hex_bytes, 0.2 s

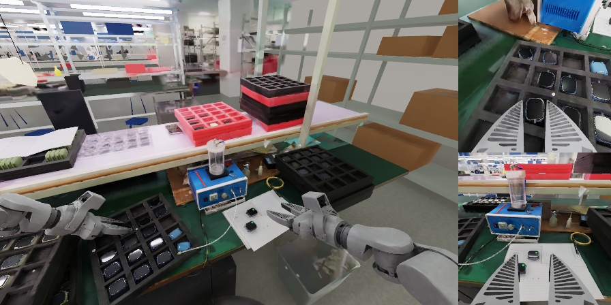R 176 518 473, -45 47 76, 86 0 51, 61. L -415 620 475, 35 80 49, 82 0 -58, 40. Base. Camera 671, 0 51 86, 100 0 0

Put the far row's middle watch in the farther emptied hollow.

8008008008008008007AC800800800800800800968800800800
